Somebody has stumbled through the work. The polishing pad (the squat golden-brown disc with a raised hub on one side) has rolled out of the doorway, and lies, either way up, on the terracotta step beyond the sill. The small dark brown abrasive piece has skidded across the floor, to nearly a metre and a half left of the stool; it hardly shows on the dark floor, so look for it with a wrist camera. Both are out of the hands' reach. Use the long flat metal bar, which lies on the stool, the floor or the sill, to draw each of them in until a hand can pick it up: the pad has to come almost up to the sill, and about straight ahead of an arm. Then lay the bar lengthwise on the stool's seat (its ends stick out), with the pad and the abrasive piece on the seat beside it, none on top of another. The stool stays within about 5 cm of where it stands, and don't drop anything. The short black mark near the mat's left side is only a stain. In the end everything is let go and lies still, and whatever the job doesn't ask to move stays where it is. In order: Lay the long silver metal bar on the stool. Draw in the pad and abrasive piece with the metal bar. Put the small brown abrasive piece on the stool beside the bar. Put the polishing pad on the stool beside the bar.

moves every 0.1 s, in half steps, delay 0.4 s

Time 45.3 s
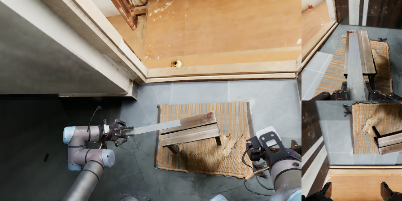C564 R534676268505587549401499511088 L393742290570571513516503401034

L726556471499500490490
L724562471501500490490
L682584474499500492490
L643602480499500494490
L591600486
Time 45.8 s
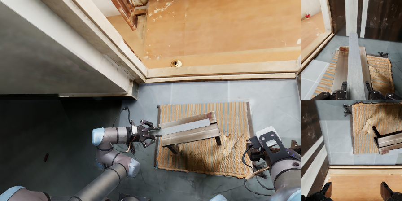C564 R534676268505587549401499511088 L428748289576564513516501401034

L553594489
L528566494
L514542497
L506524497
L504512498
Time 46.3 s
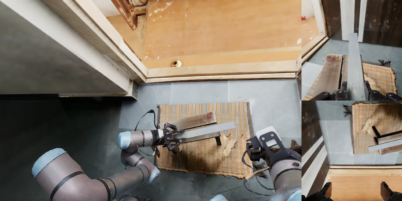C564 R534676268505587549401499511088 L454760285578561513516500401034

L502506500
L502504500
hold
hold
hold
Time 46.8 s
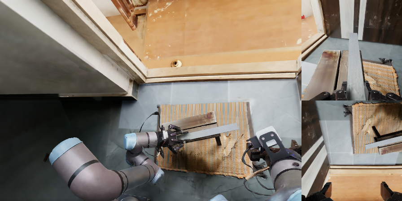C564 R534676268505587549401499511088 L456767285578561513516500401034

L502508498
L502514498
L500520498
L500526498
L500528500502500498490
L500528500
L500520500502500498518
L500512500500500498518
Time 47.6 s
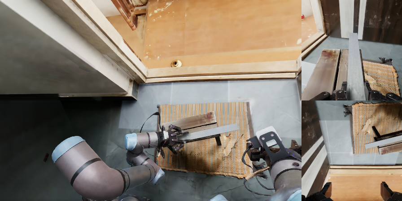C564 R534676268505587549401499511088 L456769285578561513516500401034

L500504500500500500518
L500500500500500500518
L498500500500500500515
hold
hold
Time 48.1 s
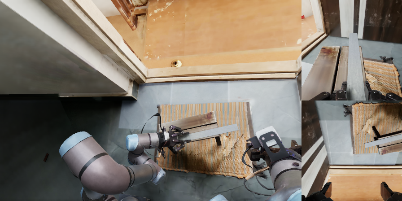C564 R534676268505587549401499511088 L456772285579560513516501401035

hold
L496486498
L494470499
L486436499
L478404500498498502500
L432396504495494506492
L386398508491488511492
L340424510487482515492
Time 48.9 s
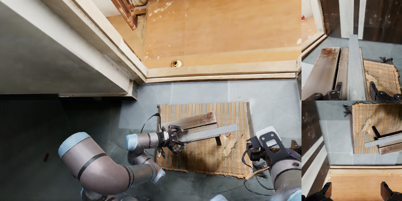C564 R534676268505587549401499511088 L456770285579560513516501401052

L306450511485476517490
L286472512484474519500
L274486511482472522500
L270492512482472522500
L268496510480472522500
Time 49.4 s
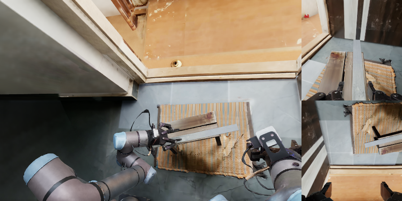C564 R534676268505587549401499511088 L444756286576563515520499402044

L268498508480472522500
L268498508482472522500
L268502506482472522500
L265506502482472520500
L265510498484474519500
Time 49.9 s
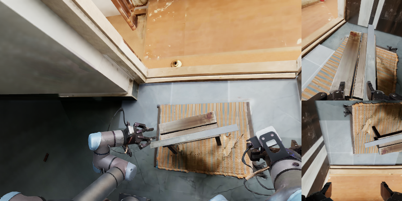C564 R534676268505587549401499511088 L411754289566573519535493406041

L267514496484474519500
L266520492484476519500
L268524488484476519500
L268532484483478517500
L269536480485478517500
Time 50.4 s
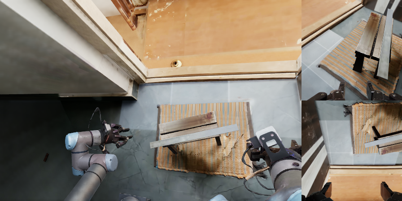C564 R534676268505587549401499511088 L376754290555581521549489413041

L271540475485478515500
L271544473485478515500
L273550469485480515500
L274554467487480515500
L274558463487482515500
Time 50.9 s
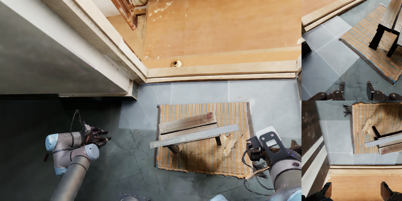C564 R534676268505587549401499511088 L341758289544588520560488421041

L276560461487482515500
L276560461487482513500
L278562461487482513500
L278562459487482513500
L278562459487482513500
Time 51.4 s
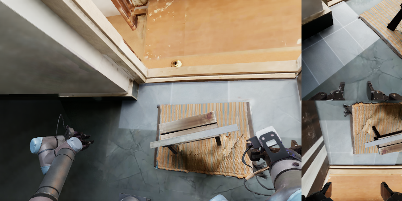C564 R534676268505587549401499511088 L307765286534592518569489429041

L278564459487482513500
L278564459487482513500
L278564459489482513500
L278564459489482513500
L278564459489482513500
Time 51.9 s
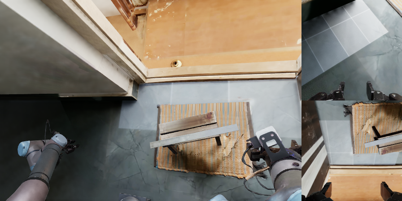C564 R534676268505587549401499511088 L273774280526595515576490436041

L278564461487482513500
L278562461487484513500
L280562461487484513500
L280562459487484513500
L280564459487482513500
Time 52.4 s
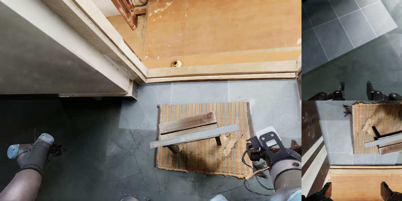C564 R534676268505587549401499511088 L239784275518598512583492444041

L280564459487482513500
L280564459489482513500
L282566460489482513500
L286568460489482513500
L318580465491484511500
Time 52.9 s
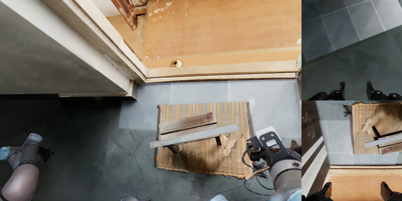C564 R534676268505587549401499511088 L205793269510599507588495452041

L353594470491488509500
L402592478495492506500
L443586485496494504500
L471564490
L487542493
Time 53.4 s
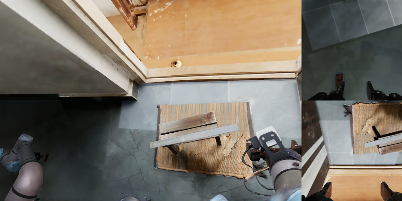C564 R534676268505587549401499511088 L173802264502600502592499461041

L494524497
L498514498
L500506498
hold
hold
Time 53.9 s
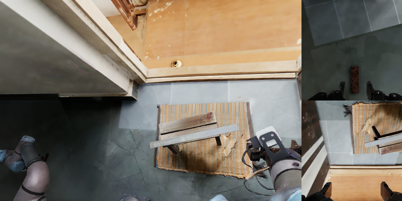C564 R534676268505587549401499511088 L164813262500600501593500464041

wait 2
L502512500
L502526498
L502536498498498498500
L504544498
L502542498
L500538500
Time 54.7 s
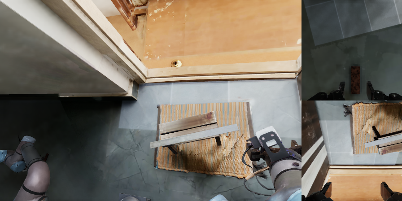C564 R534676268505587549401499511088 L163815262500600501593501464041

L500534500
L500532502
L500524502
L500516502
L500508502
